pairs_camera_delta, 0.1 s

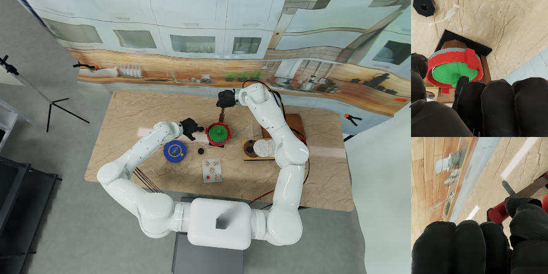R 105 -199 1200, 6 0 100, 98 20 -6, 15, tips -23 -120 185, -8 -148 195, -24 -119 108, -11 -113 98, 0 -120 88. L -57 -17 1265, 20 53 83, 57 -75 34, 45, tips -53 124 202, -42 175 198, -32 128 106, -16 126 95, -5 130 83. Camera 1332, 1 -40 -92

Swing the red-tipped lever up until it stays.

R: position x=+3 y=-8 z=+3 rotation rx=-0.2 ry=+0.2 rz=+0.1 grip=-15 thumb thumb_x=+0 thumb_y=+0 thumb_z=+0 index index_x=+0 index_y=-1 index_z=+0 | L: position x=-1 y=-4 z=-5 rotation rx=-0.1 ry=-0.1 rz=-0.3 grip=-1 thumb thumb_x=+0 thumb_y=+0 thumb_z=+0 index index_x=+0 index_y=-1 index_z=+0
